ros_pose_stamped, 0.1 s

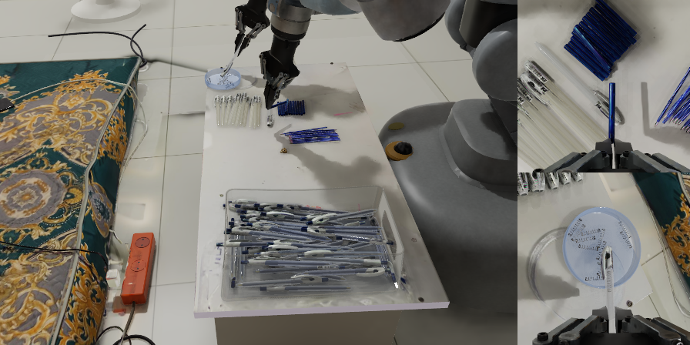R 531 -268 56, 39 4 -92, 88 -32 36, 8. L 434 -5 57, 21 -5 -98, -70 69 -18, 4. Camera 384 906 609, 6 -77 -63, -100 -7 -1
right_pose: {position: {x: 0.5308, y: -0.2682, z: 0.0556}, orientation: {x: 0.794, y: 0.574, z: 0.175, w: 0.100}}
right_gripper: {position: 0.0079}
left_pose: {position: {x: 0.4342, y: -0.0052, z: 0.0574}, orientation: {x: -0.385, y: 0.917, z: -0.063, w: 0.087}}
left_gripper: {position: 0.0040}

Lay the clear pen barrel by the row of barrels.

right_pose: {position: {x: 0.5326, y: -0.2651, z: 0.0568}, orientation: {x: 0.793, y: 0.576, z: 0.168, w: 0.105}}
right_gripper: {position: 0.0021}
left_pose: {position: {x: 0.4216, y: -0.0164, z: 0.0552}, orientation: {x: -0.456, y: 0.883, z: -0.087, w: 0.073}}
left_gripper: {position: 0.0000}
